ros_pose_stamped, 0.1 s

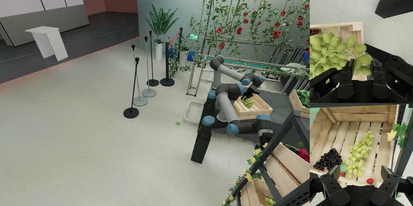R 338 -813 529, 16 -91 -39, -99 -15 -6, 78. L 338 219 265, -30 -12 -95, -87 -37 32, 31. Camera -110 -1486 1349, -28 72 -63, 93 37 0
right_pose: {position: {x: 0.3376, y: -0.8130, z: 0.5285}, orientation: {x: 0.621, y: -0.554, z: 0.435, w: 0.343}}
right_gripper: {position: 0.0777}
left_pose: {position: {x: 0.3382, y: 0.2193, z: 0.2653}, orientation: {x: 0.822, y: -0.547, z: -0.092, w: 0.132}}
left_gripper: {position: 0.0305}

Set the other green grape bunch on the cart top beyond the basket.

right_gripper: {position: 0.0778}
left_pose: {position: {x: 0.3391, y: 0.2193, z: 0.2781}, orientation: {x: 0.821, y: -0.548, z: -0.090, w: 0.131}}
left_gripper: {position: 0.0000}
